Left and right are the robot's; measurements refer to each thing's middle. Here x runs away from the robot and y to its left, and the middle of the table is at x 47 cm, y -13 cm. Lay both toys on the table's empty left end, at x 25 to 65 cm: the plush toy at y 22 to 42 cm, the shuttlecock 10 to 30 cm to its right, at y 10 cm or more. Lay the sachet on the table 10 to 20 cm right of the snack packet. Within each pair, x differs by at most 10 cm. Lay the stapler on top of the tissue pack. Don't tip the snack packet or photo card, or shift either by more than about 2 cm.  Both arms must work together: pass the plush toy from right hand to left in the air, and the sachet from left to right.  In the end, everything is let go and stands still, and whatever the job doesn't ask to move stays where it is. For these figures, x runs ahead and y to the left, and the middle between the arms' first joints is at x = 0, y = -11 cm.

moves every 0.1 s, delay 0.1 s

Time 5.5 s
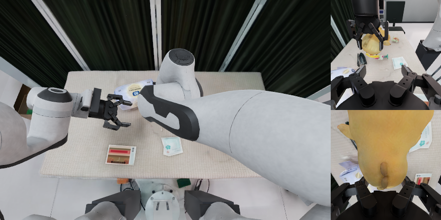C567 R493667325479598502492500400072e552546234 L469661314590543501502500400085e435545234

R476491485500492500490 L512512515501500485500
R491495495500496500490 L505502508501499493500
R498497498 L502499503
R501497501
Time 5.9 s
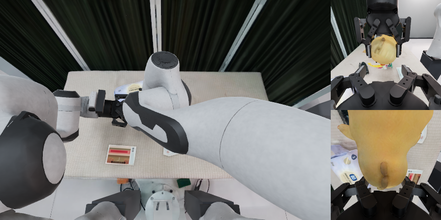C567 R485665319479598499502500400072e551545232 L474666319597525502502500400085e440553252

R501498500
R501498500
R501498500
R501498500
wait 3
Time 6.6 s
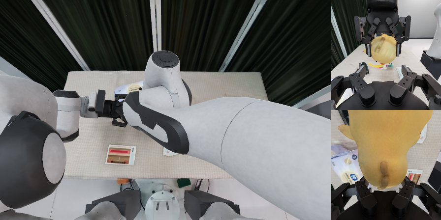C567 R485664319479598499502500400071e551545232 L474666319597525502502500400085e440553252

hold
L512500501
L525501502
L534504502
L532507501
L523506500
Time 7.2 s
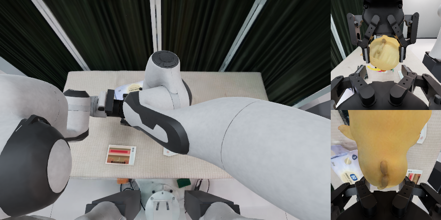C567 R485664319479598499502500400071e551545232 L486667320597525502502500400085e443553252

L518506500
L509504500
L503502500
R499500500500500500474 L499500501500500500460
